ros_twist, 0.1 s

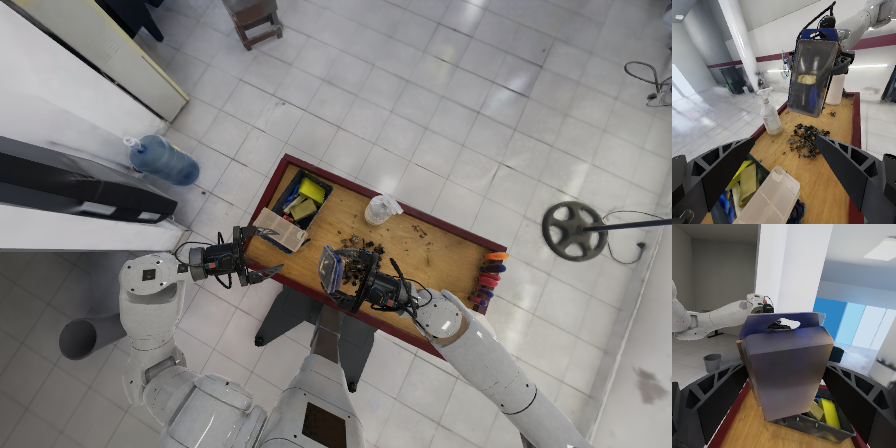R 342 115 335, -5 100 -5, 98 6 18, 79. L 323 266 293, 54 -75 -37, -84 -51 -18, 90. Camera 374 115 853, 14 7 -99, 41 -91 0

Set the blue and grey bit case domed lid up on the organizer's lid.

right_twist: {linear: {x: 0.000, y: 0.000, z: 0.000}, angular: {x: 0.00, y: 0.00, z: 0.00}}
right_gripper: {position: 0.064}
left_twist: {linear: {x: -0.001, y: -0.221, z: 0.067}, angular: {x: -0.28, y: -0.19, z: -0.80}}
left_gripper: {position: 0.090}
